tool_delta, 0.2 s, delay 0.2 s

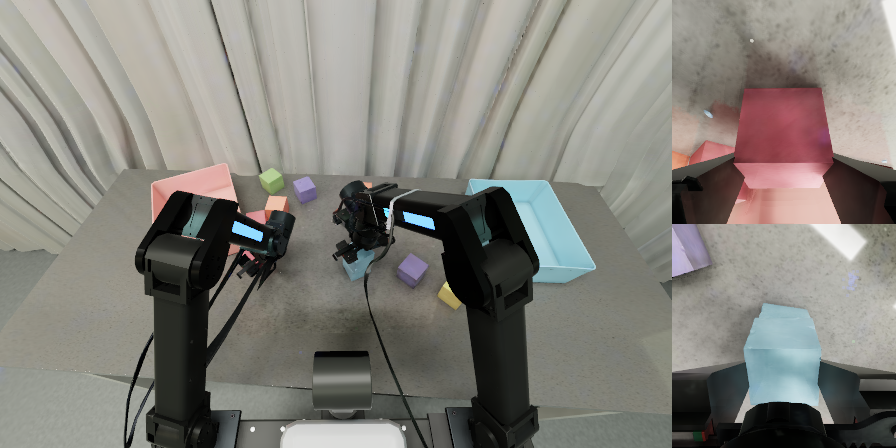R 48 651 395, -9 99 14, -84 0 -53, 52. L -241 708 423, -46 81 37, -64 -2 -77, 53. Camera 759, -2 80 60, 100 2 0

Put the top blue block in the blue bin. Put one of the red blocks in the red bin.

R531428435502499508459 L442501424505499504460
